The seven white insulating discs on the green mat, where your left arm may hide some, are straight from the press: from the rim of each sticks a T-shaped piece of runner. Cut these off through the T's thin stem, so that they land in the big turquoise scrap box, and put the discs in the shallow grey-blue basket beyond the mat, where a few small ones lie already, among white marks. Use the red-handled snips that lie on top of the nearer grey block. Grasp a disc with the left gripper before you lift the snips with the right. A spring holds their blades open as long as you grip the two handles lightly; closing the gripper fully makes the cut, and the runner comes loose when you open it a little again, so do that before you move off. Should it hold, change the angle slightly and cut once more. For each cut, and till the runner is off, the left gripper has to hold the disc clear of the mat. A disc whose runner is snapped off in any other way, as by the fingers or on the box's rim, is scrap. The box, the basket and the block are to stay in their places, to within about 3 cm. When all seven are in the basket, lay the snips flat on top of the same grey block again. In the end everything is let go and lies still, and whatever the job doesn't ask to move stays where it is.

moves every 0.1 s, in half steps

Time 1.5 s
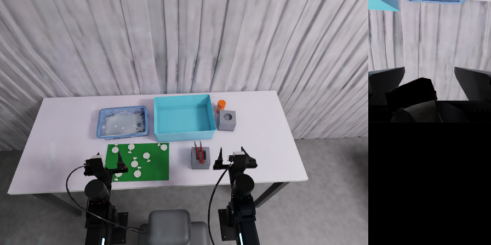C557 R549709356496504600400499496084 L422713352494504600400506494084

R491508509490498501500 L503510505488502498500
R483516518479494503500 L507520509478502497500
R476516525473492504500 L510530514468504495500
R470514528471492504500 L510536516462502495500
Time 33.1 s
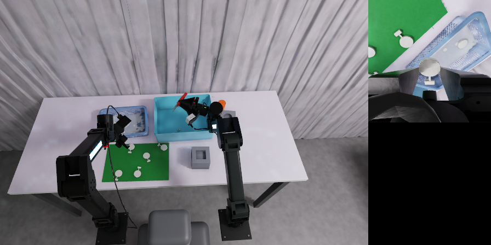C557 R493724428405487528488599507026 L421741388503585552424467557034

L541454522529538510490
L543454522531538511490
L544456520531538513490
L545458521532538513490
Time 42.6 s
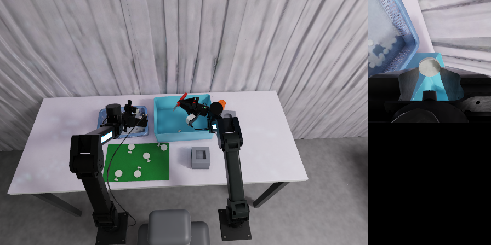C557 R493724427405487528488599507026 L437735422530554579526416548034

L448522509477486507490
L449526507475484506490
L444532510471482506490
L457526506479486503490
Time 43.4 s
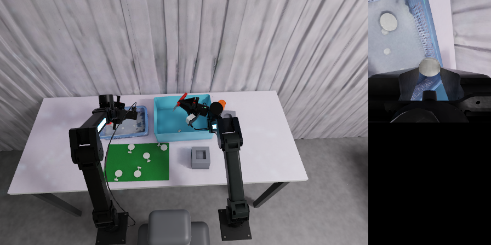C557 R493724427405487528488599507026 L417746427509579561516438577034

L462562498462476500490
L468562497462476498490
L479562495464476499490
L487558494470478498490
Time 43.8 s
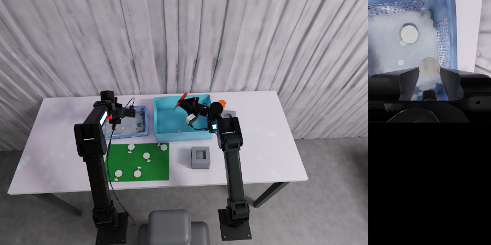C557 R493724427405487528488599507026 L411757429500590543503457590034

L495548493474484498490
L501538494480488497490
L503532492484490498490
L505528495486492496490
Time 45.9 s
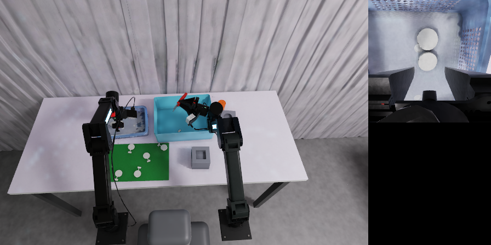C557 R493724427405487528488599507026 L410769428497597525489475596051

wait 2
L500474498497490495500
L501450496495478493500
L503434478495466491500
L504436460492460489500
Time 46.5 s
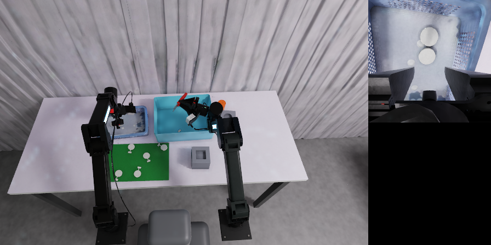C557 R493724427405487528488599507026 L410761426498598522475478594051

L504448442493460491500
L506464430495460491500
L504478446497468493500
L503488450501474496500
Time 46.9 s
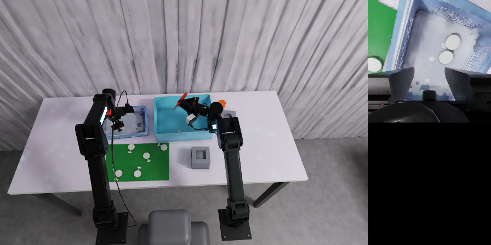C557 R493724427405487528488599507026 L412755413499599516454485588051

L505498440501476496500
L506498432501474496500
L503494462502482498500
L503496462502482498500
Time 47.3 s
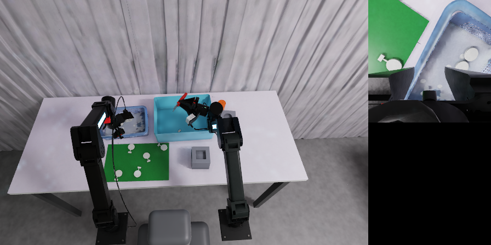C557 R493724427405487528488599507026 L413756401499599513444488582051

L504500448502480498500
L506502432500476498500
L503498462502482498500
L502498462502482498500
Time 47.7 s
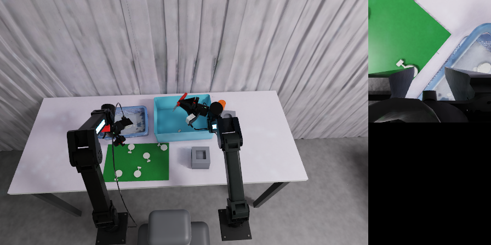C557 R493724427405487528488599507026 L414757390499599511435491575051

L504500448502480498500
L504502432500476498500
L502500460502482498500
L500500460502482498500
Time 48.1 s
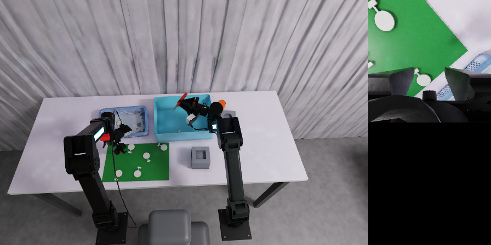C557 R493724427405487528488599507026 L416758378499600509426493567051

L502502448502478498500
L504502432500476498500
L502500462502482500500
L500504462500480500500
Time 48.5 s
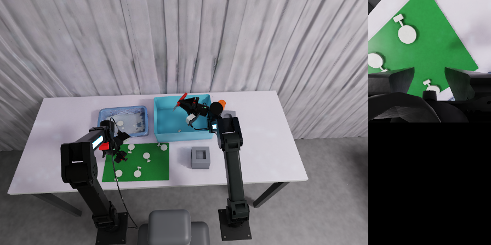C557 R493724427405487528488599507026 L417759367500600507419496559051

L502512448500474500500
L502512442498472500500
L500518456500470500500
L498520469500470500500
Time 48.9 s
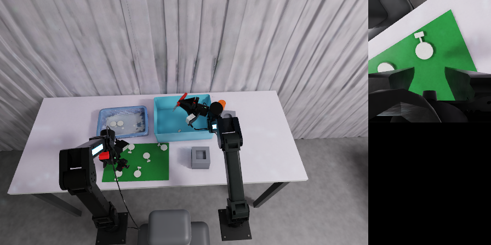C557 R493724427405487528488599507026 L418763356500600503411499545051

L498520475500472500500
L496512485502480500500
L497514495502482500500
L496514501502482502500
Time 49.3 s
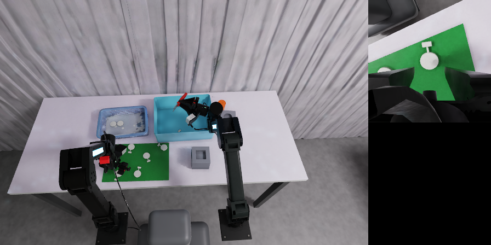C557 R493724427405487528488599507026 L418767352500600501406500534051

L496514501502484502500
L496512501502486502500
L496512501502488502500
L496512501502488502500
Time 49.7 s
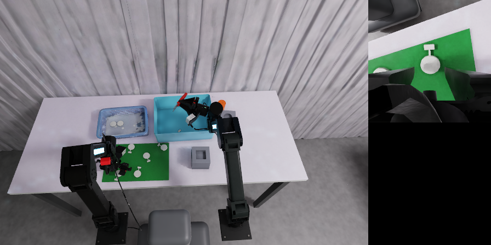C557 R493724427405487528488599507026 L418770352501600500404500526051

L496512501502486502500
L493506503502490502500
L493502503502494502500
L493498505
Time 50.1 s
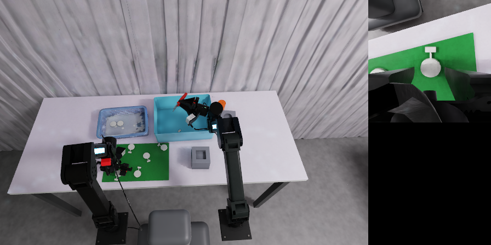C557 R493724427405487528488599507026 L418772351501600499402501522051

L495496505
L495496505
L495496503
L495498503
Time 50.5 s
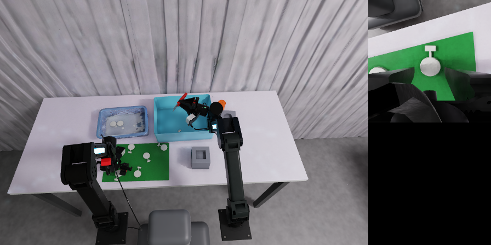C557 R493724427405487528488599507026 L418772352501600500402500521051

L496498501
hold
hold
hold
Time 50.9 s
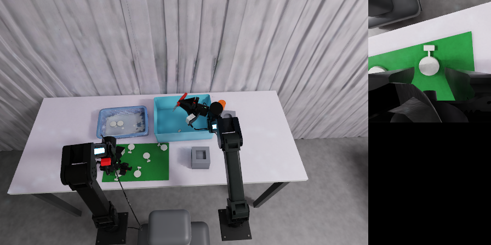C557 R493724427405487528488599507026 L418771352500600501402500521051

hold
L500506500
L500512500
L500516500
L500516502
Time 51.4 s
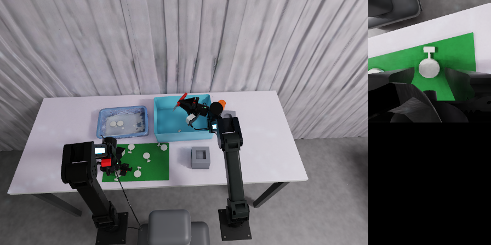C557 R493724427405487528488599507026 L418773352500600501402500521051

L500516502
L500510502
L500504502
L500504500500502500460
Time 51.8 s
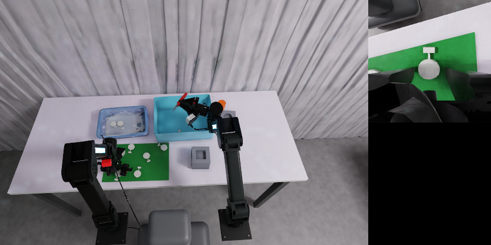C557 R493724427405487528488599507026 L418774352500600501402500521044

L500504500500502500460
L498504500500500500461
L500504500500500500466
L500504500500500500466
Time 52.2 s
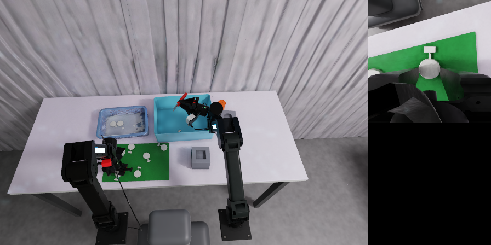C557 R493724427405487528488599507026 L418774352500600501402500521034

L500504500500500500466
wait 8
L500482500
L502460502502500500490
L514434514514492500490
L529424522522484501490
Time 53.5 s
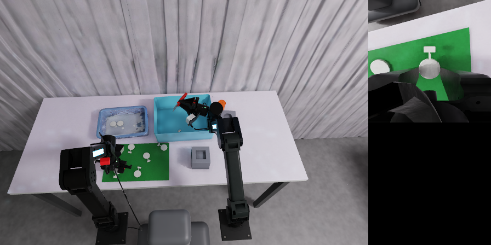C557 R493724427405487528488599507026 L419766354499600508402498518034

L538432530529478498490
L540444530531474494490
L540450534534474491490
L539448540536474489490
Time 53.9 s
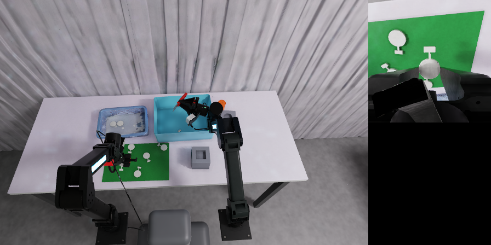C557 R493724427405487528488599507026 L427755360500596527400499503034

L538448544537476485490
L540448544535476483490
L542450545535478479490
L542452545534478477490
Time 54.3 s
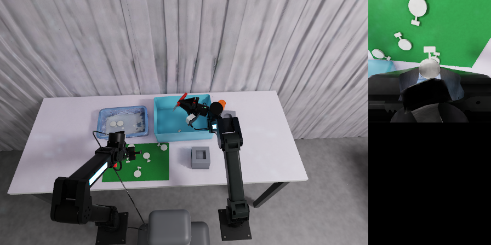C557 R493724427405487528488599507026 L434746367504588547401510490034

L544454545534480473490
L546456547533482470490
L546456547531484468490
L546456547531484466490
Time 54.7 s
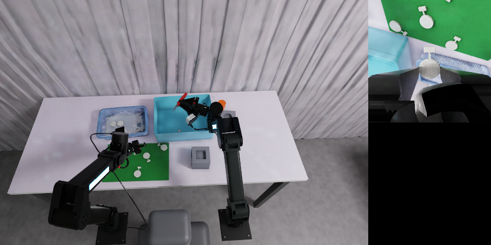C557 R493724427405487528488599507026 L442740374512576563406529482034

L546458547531486464490
L546460547530488464490
L548460547528490462490
L548462545528492460490
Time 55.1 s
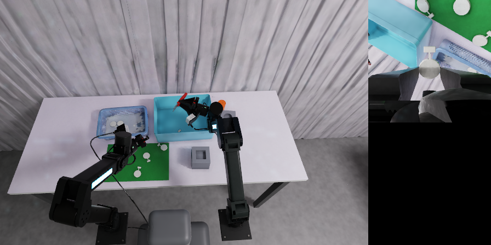C557 R493724427405487528488599507026 L450735381522562575417552482034

L546462545526494459490
L546462545526496457490
L548462545524498457490
L548464543524500457490
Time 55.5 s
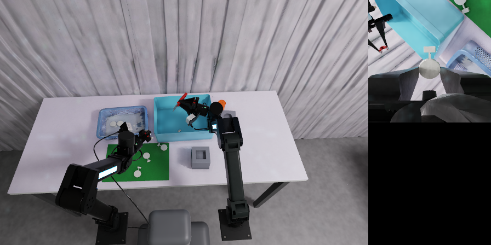C557 R493724427405487528488599507026 L457732389533545583433573487034

L547462541522500457490
L547462541522500457490
L547462539521502455490
L545460539521504455490
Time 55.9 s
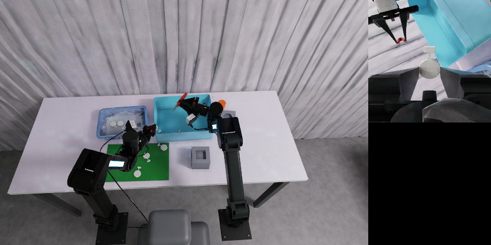C557 R493724427405487528488599507026 L465729396542527587455589495034

L547460541521506455490
L548462543518508456490
L546466543516508462490
L541470540512506471490
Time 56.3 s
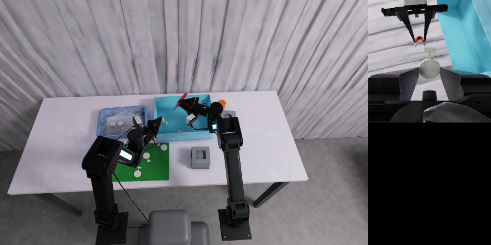C557 R493724427405487528488599507026 L473725404549508587478598503034

L534478533509504479490
L527484524508504485490
L519490519505502491490
L516490516505502495490
